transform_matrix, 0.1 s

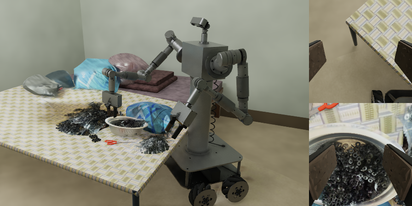R 564 -174 161, 5 0 -100, 56 -82 3, 52. L 372 439 270, 57 0 -82, 1 -100 1, 78. Camera 890 1615 902, -32 -88 -34, -94 34 0
right matrix: 0.824 0.565 0.049 0.564 0.566 -0.825 -0.005 -0.174 0.038 0.032 -0.999 0.161; gripper: 0.052
left matrix: 0.824 0.015 0.566 0.372 0.019 -1.000 -0.001 0.439 0.566 0.011 -0.824 0.270; gripper: 0.078

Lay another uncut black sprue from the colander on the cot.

right matrix: 0.779 0.627 0.008 0.551 0.627 -0.778 -0.019 -0.175 -0.006 0.020 -1.000 0.136; gripper: 0.051
left matrix: 0.824 0.015 0.566 0.372 0.019 -1.000 -0.001 0.439 0.566 0.012 -0.824 0.270
